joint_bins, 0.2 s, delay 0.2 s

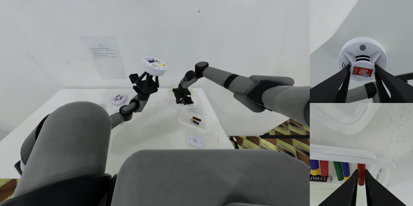R joints -52 26 -45 -70 -48 -73 -68, 520 -95 33, -3 9 -100, -17 98 9, 13. L joints -8 54 -35 -124 113 5 -83, 409 73 311, 1 -35 94, -68 68 26, 43. Torso joints 689. Base. Camera 64 58 494, 70 1 -72, 0 -100 -1

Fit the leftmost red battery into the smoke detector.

108 135 111 128 163 131 118 0 128 128 128 128 128 128 128 0 128 128 128 128
